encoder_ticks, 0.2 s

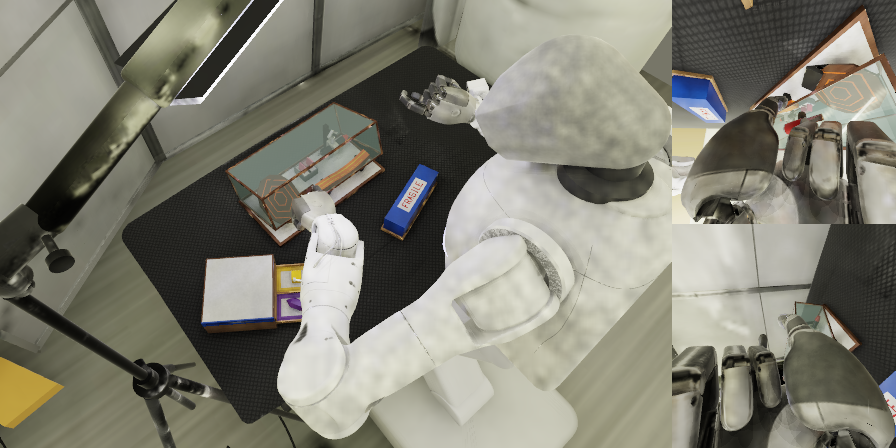R joints 6 -31 79 110 135 -31 1, 496 -143 233, 99 7 -11, -1 -78 -62, 34, tips -42 -76 200, -38 -116 199, -18 -77 99, 1 -78 93, 19 -85 82. L joints 40 -69 23 113 -126 -3 -28, 446 201 102, 40 -16 -90, 91 -1 41, 29, tips -47 79 196, -46 116 197, -21 74 101, -1 77 95, 18 83 84. Camera -48 557 1043, 40 -33 -86, -64 -76 0
2118,1699,2950,3302,3585,1694,2057,34,-42,-76,200,-38,-116,199,-18,-77,99,1,-78,93,19,-85,82,2503,1267,2310,3338,615,2010,1729,29,-47,79,196,-46,116,197,-21,74,101,-1,77,95,18,83,84

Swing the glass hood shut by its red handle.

2118,1699,2950,3302,3585,1694,2057,36,-42,-76,199,-38,-115,199,-18,-77,99,1,-78,93,19,-85,82,2487,1272,2298,3330,592,1990,1719,30,-46,80,196,-45,116,197,-21,74,101,-1,77,95,18,83,84
